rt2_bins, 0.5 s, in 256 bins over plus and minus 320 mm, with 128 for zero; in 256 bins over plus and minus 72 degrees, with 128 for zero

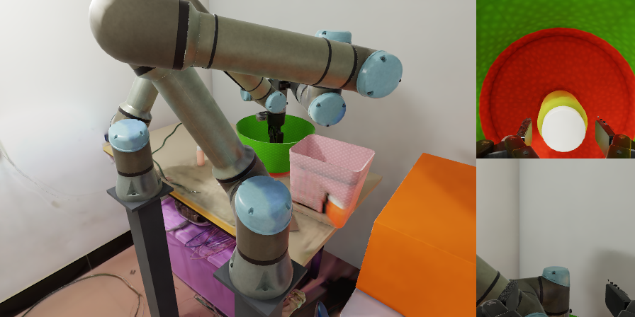R 409 -65 461, 71 70 0, 70 -71 1, 87. L 589 113 90, 0 0 -100, 61 80 0, 68. Camera -395 -537 670, 66 58 -48, 66 -75 0

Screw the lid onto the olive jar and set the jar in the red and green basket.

0 128 128 128 128 128 128 0 127 128 150 128 128 128 57
